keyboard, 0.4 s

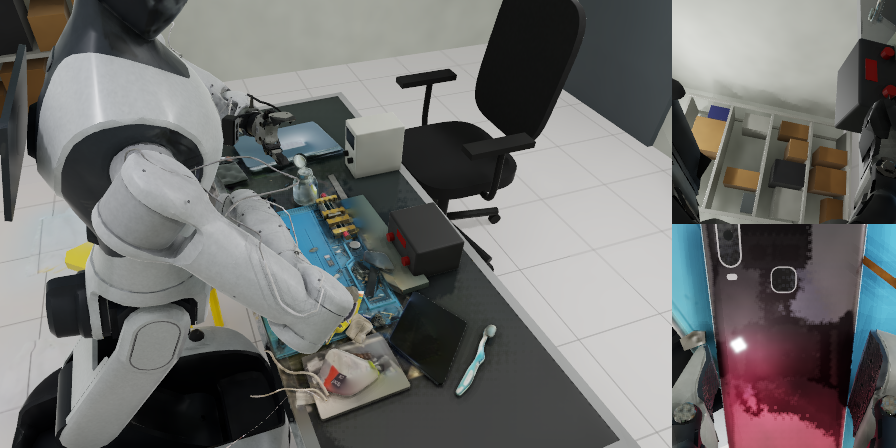R -176 897 899, 5 91 41, 99 2 -16, 80. L -119 667 1065, 63 -9 -77, -11 97 -20, 94. Camera 909, 0 66 75, 100 0 0

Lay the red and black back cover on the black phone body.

R> d1 f2 w1 k2 x3
